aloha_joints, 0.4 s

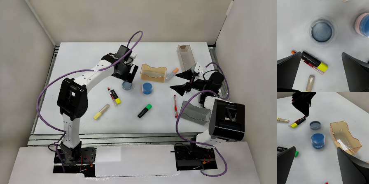R joints -14 86 31 54 -78 1, 333 -219 191, 45 89 -1, 89 -45 -2, 81. L joints -34 116 99 -44 -2 -5, 405 53 117, 44 -22 -87, -45 -89 0, 80. Camera -179 -1 951, 51 -2 -86, -3 -100 1
[-0.589, 2.031, 1.735, -0.765, -0.044, -0.091, 0.98, -0.253, 1.498, 0.547, 0.945, -1.357, 0.016, 0.99]

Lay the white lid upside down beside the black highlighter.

[-0.589, 2.041, 1.732, -0.767, -0.048, -0.093, 1.00, -0.253, 1.498, 0.547, 0.945, -1.357, 0.016, 1.00]
